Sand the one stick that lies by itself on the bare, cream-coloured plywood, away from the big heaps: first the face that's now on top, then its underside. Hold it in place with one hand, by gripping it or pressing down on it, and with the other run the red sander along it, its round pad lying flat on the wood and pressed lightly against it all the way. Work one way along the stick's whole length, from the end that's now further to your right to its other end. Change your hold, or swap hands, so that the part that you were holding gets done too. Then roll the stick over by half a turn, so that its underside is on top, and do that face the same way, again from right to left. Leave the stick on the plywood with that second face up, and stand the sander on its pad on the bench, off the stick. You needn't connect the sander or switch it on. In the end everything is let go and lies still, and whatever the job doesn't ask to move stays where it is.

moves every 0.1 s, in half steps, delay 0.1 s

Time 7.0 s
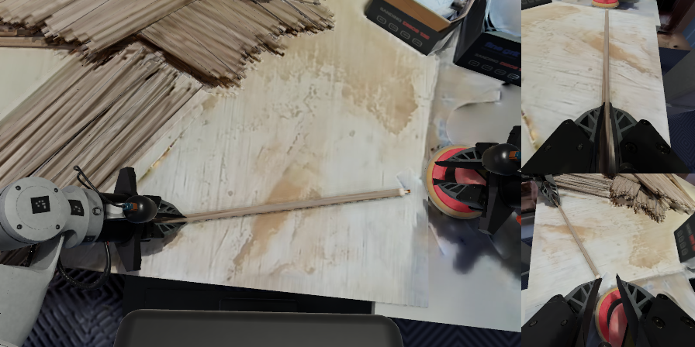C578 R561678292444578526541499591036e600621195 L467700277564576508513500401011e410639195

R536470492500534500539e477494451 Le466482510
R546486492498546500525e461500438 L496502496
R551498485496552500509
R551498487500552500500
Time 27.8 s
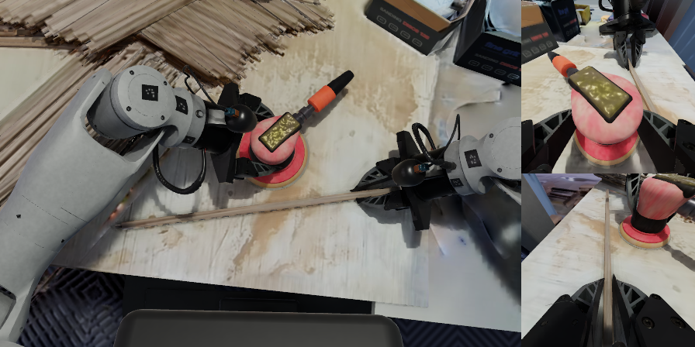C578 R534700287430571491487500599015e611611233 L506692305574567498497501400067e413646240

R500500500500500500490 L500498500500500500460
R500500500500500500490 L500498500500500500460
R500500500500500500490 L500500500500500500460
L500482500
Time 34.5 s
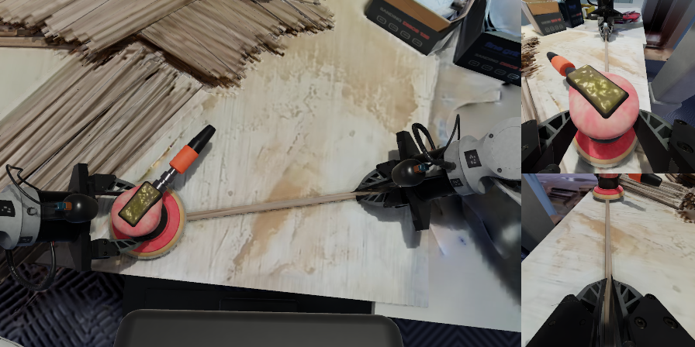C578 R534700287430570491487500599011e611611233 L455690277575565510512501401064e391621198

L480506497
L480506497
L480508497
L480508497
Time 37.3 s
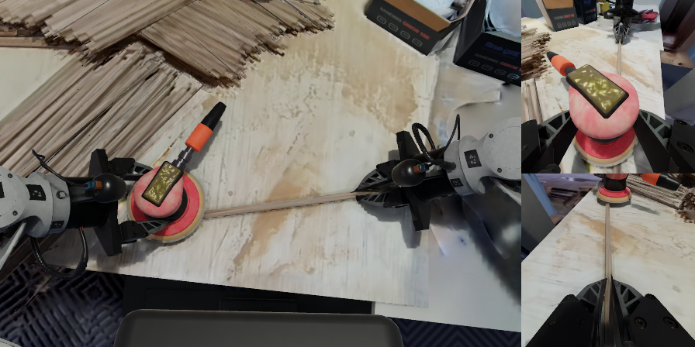C578 R534700287430570491487500599011e611611233 L466688286571569517526498403064e393627201

L626482565504484496490
L626482567504482498490e579586550
L628478567506482496490e593582551
L624482564506484494490
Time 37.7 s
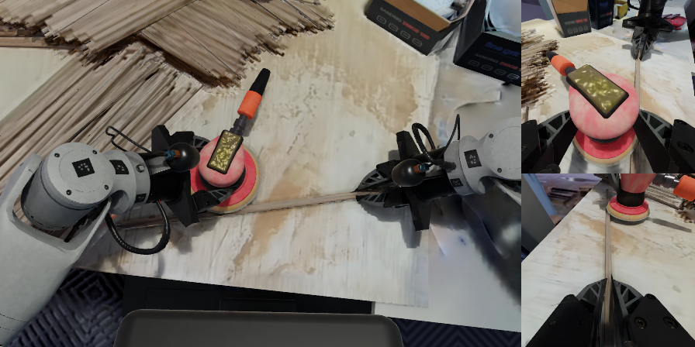C578 R534700287430570491487500599011e611611233 L492688299567569529540499409064e407643212

L613494558504486496490
L570512536502492498490
L533520514
L504524506
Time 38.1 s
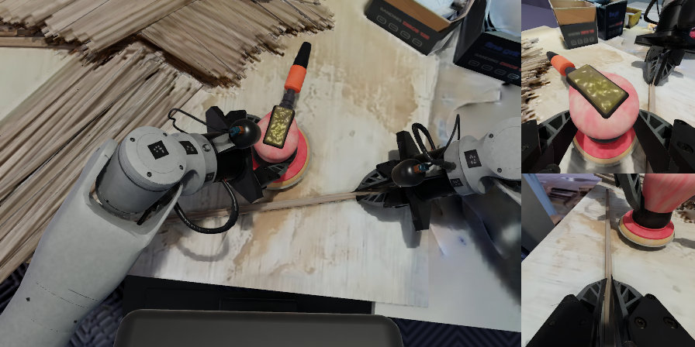C578 R534700287430570491487500599011e611611233 L505689306566567533546499411064e419651218

L504514502e514504491
L506504500e514504491
L504502498
L504502498
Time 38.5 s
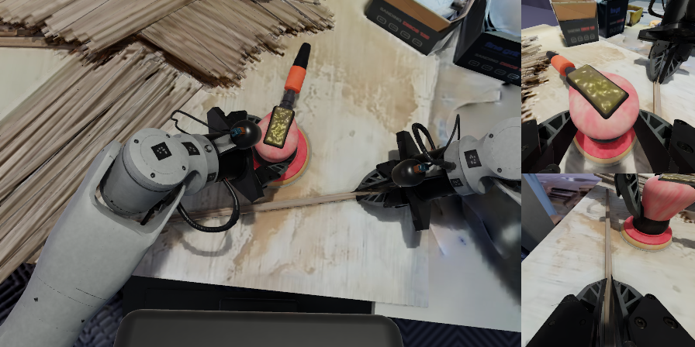C578 R534700287430570491487500599011e611611233 L506692307566567534546500411064e421651217

hold
hold
hold
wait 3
L500502498500500500519
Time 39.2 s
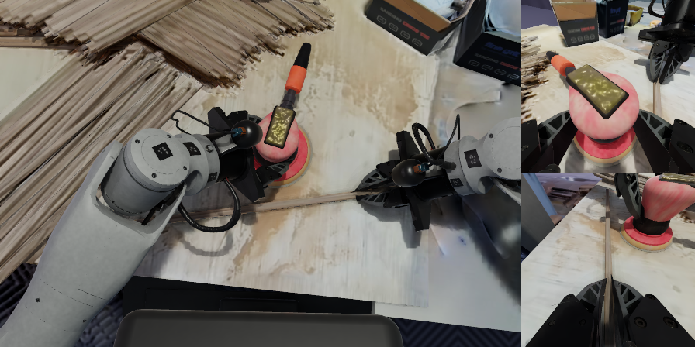C578 R534700287430570491487500599011e611611233 L506692307566567534546500411064e421652217

L500502498500500500519
L500500500500500500517
hold
hold
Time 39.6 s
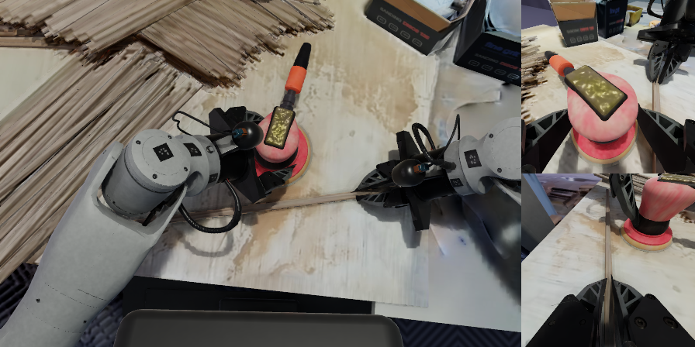C578 R534700287430570491487500599011e611611233 L506692307566567534546500411082e421651217

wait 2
L488488495
L477476489
R500498500 L450452473
L430434460
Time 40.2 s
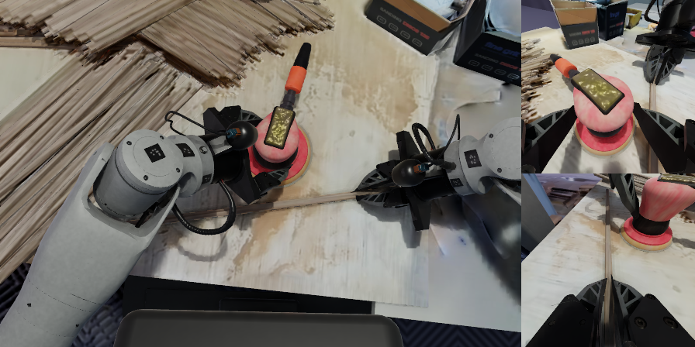C578 R534700287430571491487500599011e611611233 L503687305566567534546499411082e418649214

R500494500 L414448434521510509500
R500492500 L409472413539518518500
R500488502 L406504387541524524500
R498486502 L409516377543526524500
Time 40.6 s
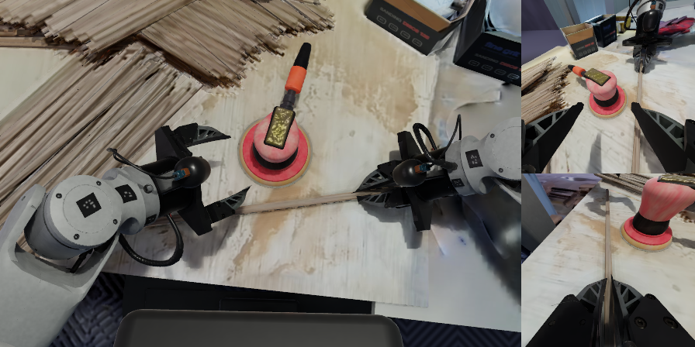C578 R535699286430571490487501599011e612610233 L485676292565561544536527410082e404631195

R498484502 L409522373541524524500e471324371
R496484500 L411522369541526524500e508328383
R494476500490502503490 L422514386545522526500
R494470498480504503490 L433508407547516526500
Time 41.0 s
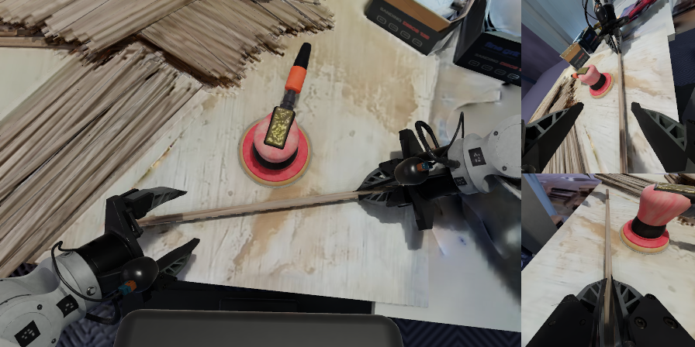C578 R534696286430571489487502599011e612609233 L471676274565554553515560421082e400606175

R490460499468508506490 L457490450551514519500e579456434
R488454493458512508490 L471484482553514517500e583502447
R485454491456514510490 L473476517557516515500
R487456487457516512490 L472476530557520513500
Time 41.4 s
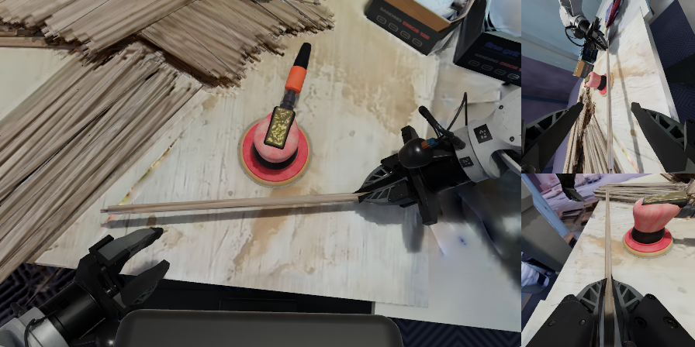C578 R533689284426563477494528596011e611610235 L464672266566539564496587451082e412597164

R485458483459518514490 L472474542559526511500e489568525
R485460481461518514490 L475476549559530509500e468578546
R483460475461518514490 L475470565558532505500
R485460473461518516490 L480466569556536503500
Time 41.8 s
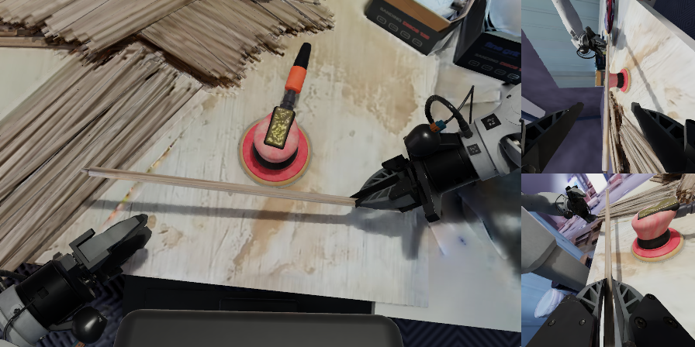C578 R530680280417547470501555583011e611611235 L459666273577516562486599492082e409609170

R482462469463518518490 L488460577556538501500
R478464469465520518490 L494456580556540501500
R478466469469520520490 L500450580552540497500
R476468469471518520490 L504448580548538495500
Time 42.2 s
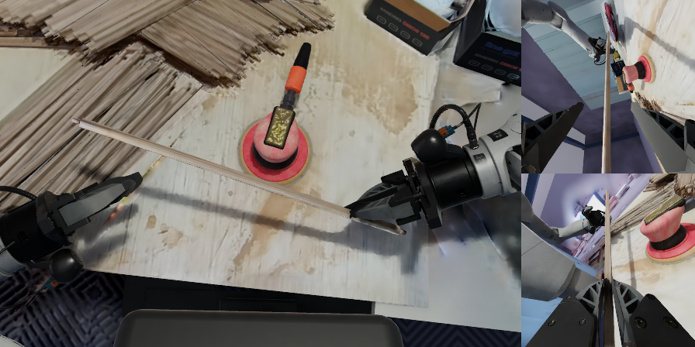C578 R526671275408528473503575566011e612609232 L457658287591494542491594534082e396622191

R483478475479512513490 L505462562536528496500
R489486483486508509490 L502472546524518499500
R494494492494504504490 L501488522512508499500e488500541
R498500494 L499494510e491494517
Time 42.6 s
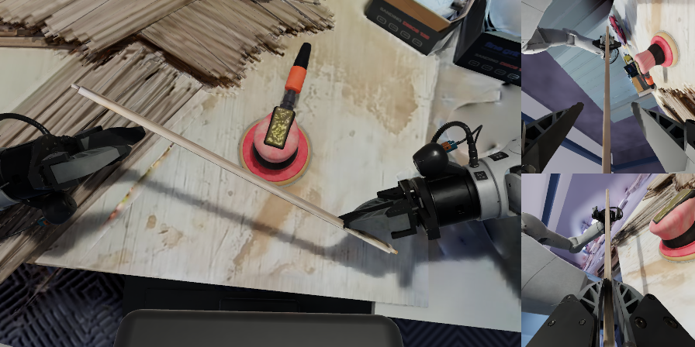C578 R523667271404516478502583555011e613607229 L458651297596484523501584554082e392629210

R498498498
hold
hold
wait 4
L502498504500500500460
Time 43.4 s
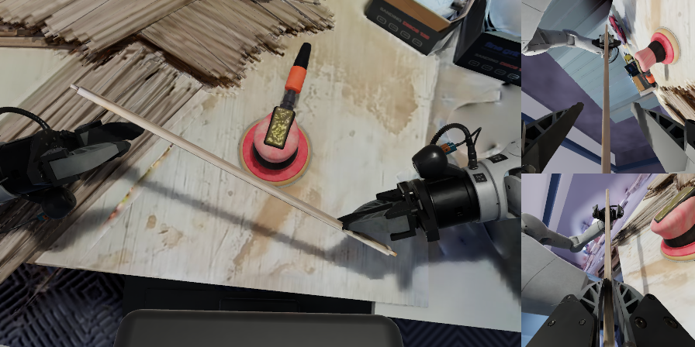C578 R523667271404516478501583555011e613607229 L458651297596484522501584555082e391628212

L504496508500500500460
L511492515500500500466
L515488519500500500485
L515488515500500498494
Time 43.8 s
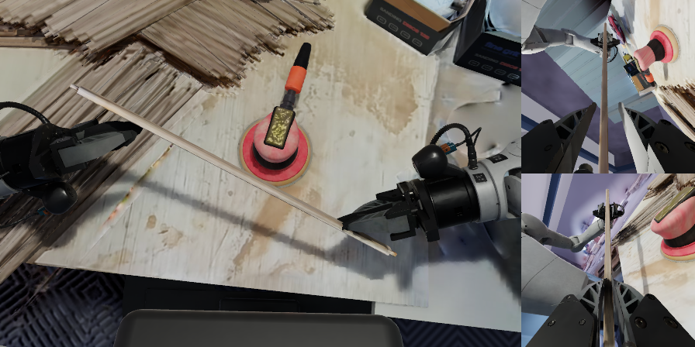C578 R523667271404516478501583555011e613607229 L459650299596485522500584555039e391628213

L511490511
L508494506e494496508
L504496502e494494506
hold
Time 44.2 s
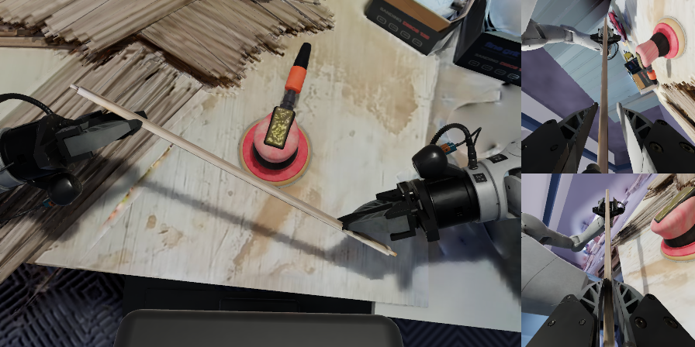C578 R523667271404516478501583555011e613607229 L461649302596484522501584554035e391629215

hold
hold
hold
L502498498500500500465
L502498500500500500465
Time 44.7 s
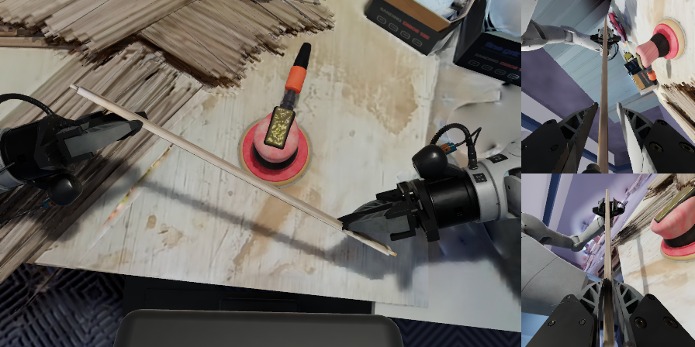C578 R523667271404516478501583555011e613607229 L461648301596484522501584554029e390629215

L500500500500500500478
L498500500500500500490
L500500500500500500490
L500500500500500500490
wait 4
R500500500500500500540
R500500500500500500540
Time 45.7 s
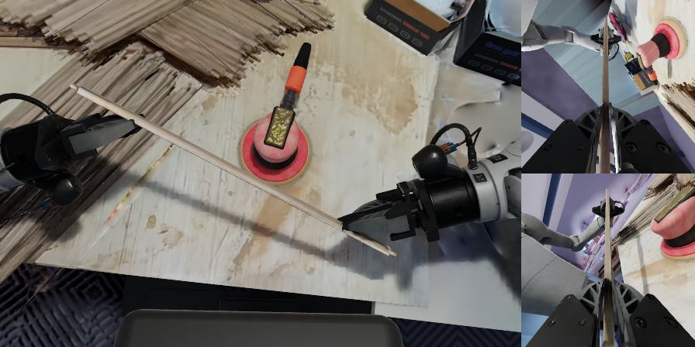C578 R523667271404516478501583555014e613607229 L461648301596484522501584555011e390629215

R500502500500500500540
R500502500500500500540
R500500500500500500530
R500500500500500500516
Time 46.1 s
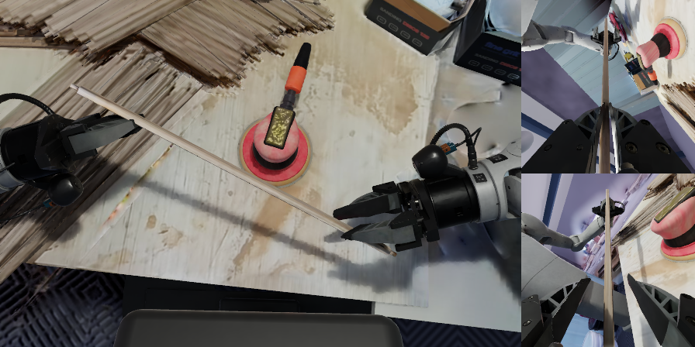C578 R523667271404516478501583555072e613607229 L461648301596484522501584555011e390629215

hold
hold
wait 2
R506498504
R515494509
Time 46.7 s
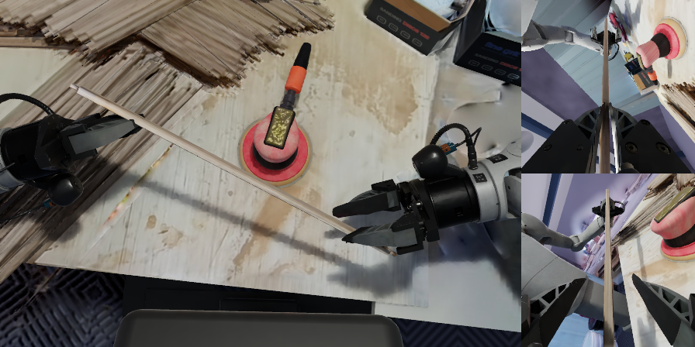C578 R523667271404516478501584555081e613607229 L461648301596484522501584555011e390628214

R529486522 L498506498494496502490
R540480534 L498512494486490505490
R528484541508504496500 L499524482470480508490
R510490542516508491500 L499536472456472510490
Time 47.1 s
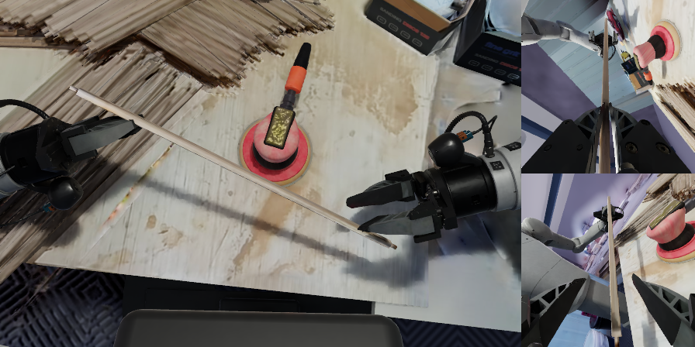C578 R528665275404516478502583555081e613606229 L461650302595489529496587548011e391627210

R496492534523510489500 L498544462446468509490
R489490527527510487500 L498546458442468507490
R485492521527512487500 L500546458442468505490e514448417
R481492521527512487500 L502544460442468505490e510444433
